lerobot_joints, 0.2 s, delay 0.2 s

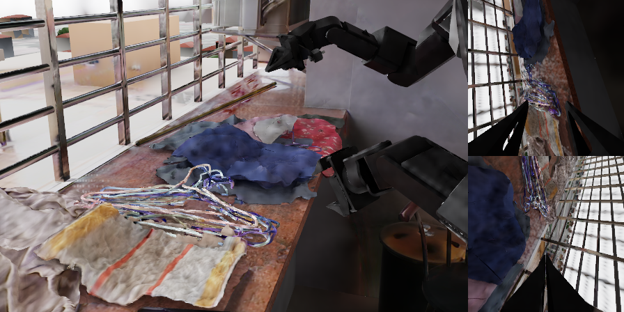R joints -37 56 21 -105 42 46 -41, 471 -261 288, 51 74 -44, 23 38 90, 1. L joints -14 -51 -21 140 -34 -38 -18, 250 151 135, 64 -55 -53, -51 21 -83, 62. Camera 132 1018 492, 31 -90 -32, -95 -32 0
{"right_j1.pos": -36.8, "right_j2.pos": 56.3, "right_j3.pos": 21.4, "right_j4.pos": -104.6, "right_j5.pos": 42.5, "right_j6.pos": 45.6, "right_j7.pos": -41.1, "right_grip.pos": 1, "left_j1.pos": -14.3, "left_j2.pos": -50.9, "left_j3.pos": -20.8, "left_j4.pos": 140.0, "left_j5.pos": -33.5, "left_j6.pos": -37.6, "left_j7.pos": -18.2, "left_grip.pos": 62}

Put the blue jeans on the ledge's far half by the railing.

{"right_j1.pos": -25.8, "right_j2.pos": 61.4, "right_j3.pos": 23.0, "right_j4.pos": -100.1, "right_j5.pos": 46.8, "right_j6.pos": 30.9, "right_j7.pos": -50.1, "right_grip.pos": 34, "left_j1.pos": -14.3, "left_j2.pos": -50.9, "left_j3.pos": -20.8, "left_j4.pos": 140.0, "left_j5.pos": -33.5, "left_j6.pos": -37.6, "left_j7.pos": -18.2, "left_grip.pos": 61}
